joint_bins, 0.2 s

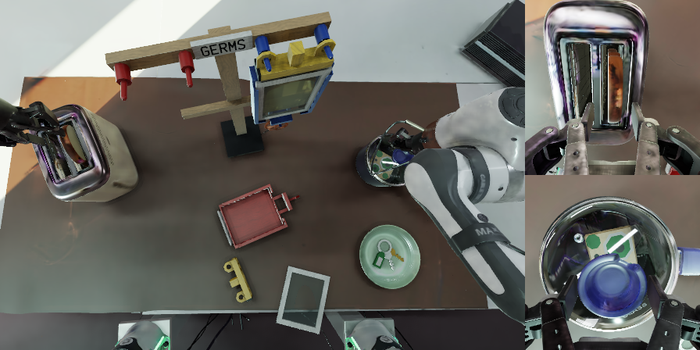R joints 14 12 -15 -106 -5 121 45, 623 -422 138, 4 -12 -99, -66 -74 6, 69. L joints -7 14 12 -85 -4 100 -18, 635 490 257, 0 1 -100, 47 -88 -1, 46. Camera 470 4 763, 15 -2 -99, 0 -100 2

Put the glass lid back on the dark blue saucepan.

128 128 128 128 128 128 128 218 128 128 128 128 128 128 128 132
